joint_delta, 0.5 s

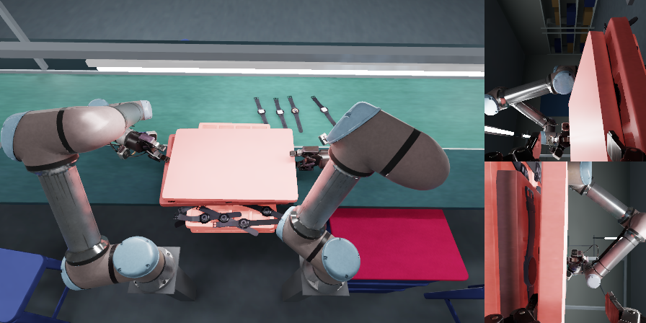R joints 49 -73 123 -56 -40 -85, 385 -195 169, 3 100 -8, 0 8 100, 74. L joints 100 -54 95 -41 -144 91, 400 293 167, -42 -91 0, 0 0 -100, 75. Camera -178 -6 1056, 53 0 -85, 1 -100 1

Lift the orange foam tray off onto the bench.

R509454507486504542426 L500500500500500500499
